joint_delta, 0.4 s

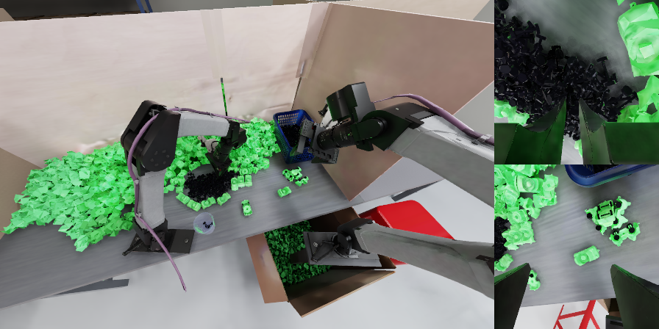R joints 22 65 61 -49 -1 33, 250 -184 199, 55 24 -80, -8 -94 -34, 87. L joints -35 121 86 -73 -22 -85, 275 151 36, -1 46 -89, 73 -61 -32, 14. Camera -75 -1 569, 61 3 -79, 3 -100 -2

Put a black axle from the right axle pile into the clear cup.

R500500500500500500501 L501498496503503502486
